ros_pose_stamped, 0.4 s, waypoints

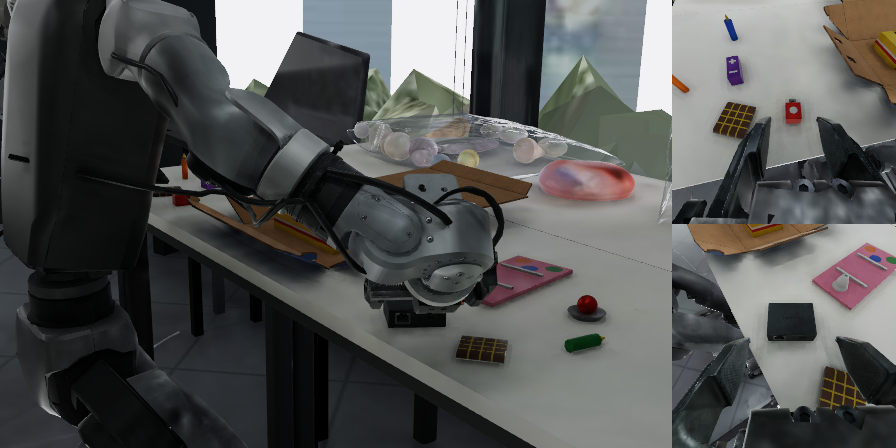R 180 -320 39, 41 71 -57, 87 -50 0, 80. L 167 270 47, 83 -16 -54, -20 -98 -2, 43. Camera -313 -909 326, 54 80 -27, 83 -56 0
right_pose: {position: {x: 0.1802, y: -0.3196, z: 0.0389}, orientation: {x: -0.768, y: -0.444, z: -0.400, w: 0.230}}
right_gripper: {position: 0.0800}
left_pose: {position: {x: 0.1673, y: 0.2699, z: 0.0467}, orientation: {x: 0.872, y: -0.092, z: 0.479, w: 0.041}}
left_gripper: {position: 0.0433}

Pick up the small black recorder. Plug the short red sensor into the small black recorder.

right_pose: {position: {x: 0.1800, y: -0.3193, z: 0.0388}, orientation: {x: -0.768, y: -0.444, z: -0.400, w: 0.230}}
right_gripper: {position: 0.0787}
left_pose: {position: {x: 0.1574, y: 0.2704, z: 0.0393}, orientation: {x: 0.883, y: -0.087, z: 0.460, w: 0.041}}
left_gripper: {position: 0.0423}
